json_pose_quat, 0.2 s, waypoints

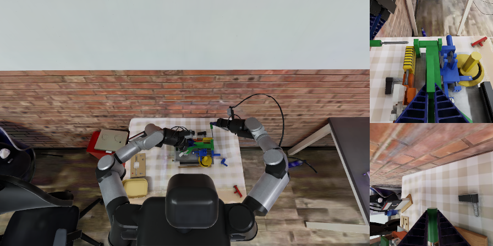R 562 -182 211, 47 67 -58, 5 -67 -74, 15. L 413 -69 238, 1 -82 -57, -100 -1 0, 10. Camera 25 -4 1296, 45 0 -89, -1 -100 0
{"right": {"position": [0.562, -0.182, 0.211], "rotation": [0.397, -0.885, 0.077, -0.230], "gripper": 0.015}, "left": {"position": [0.413, -0.069, 0.238], "rotation": [0.325, 0.632, -0.623, 0.328], "gripper": 0.010}}

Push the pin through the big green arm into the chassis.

{"right": {"position": [0.562, -0.177, 0.211], "rotation": [0.406, -0.880, 0.090, -0.228], "gripper": 0.000}, "left": {"position": [0.413, -0.070, 0.239], "rotation": [0.326, 0.632, -0.623, 0.327], "gripper": 0.000}}
